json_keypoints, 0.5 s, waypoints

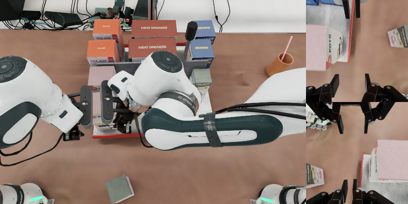R 253 128 285, -9 45 -89, 98 18 -1, 14. L 236 253 288, 1 -7 -100, -99 -15 0, 52. Camera 23 10 926, 44 -1 -90, 0 -100 2
{"right": {"points": [263.7, 74.1, 391.5, 236.0, 125.1, 285.0, 269.9, 131.4, 284.8]}, "left": {"points": [234.7, 261.6, 407.6, 201.0, 247.9, 287.8, 271.9, 258.5, 288.1]}}

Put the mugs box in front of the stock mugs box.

{"right": {"points": [126.7, 23.4, 295.0, 90.6, 70.8, 189.5, 122.0, 83.1, 189.6]}, "left": {"points": [54.3, 209.9, 317.3, 28.6, 187.9, 197.7, 89.0, 211.2, 197.9]}}
